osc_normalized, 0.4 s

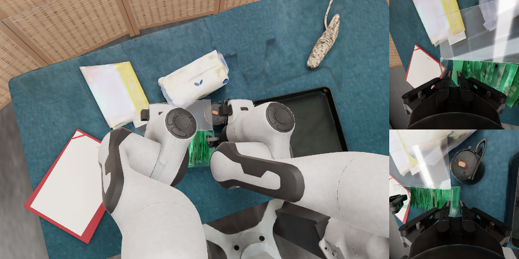R 396 44 89, 8 33 -94, -23 -91 -34, 24. L 448 245 101, 8 33 -94, -23 -91 -34, 15. Camera 284 155 1022, 19 -6 -98, -32 -95 0

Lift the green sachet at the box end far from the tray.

[0.000, 0.000, 0.000, 0.000, 0.000, 0.000, 0.45, 0.002, -0.002, -0.018, 0.001, -0.002, -0.018, 0.47]
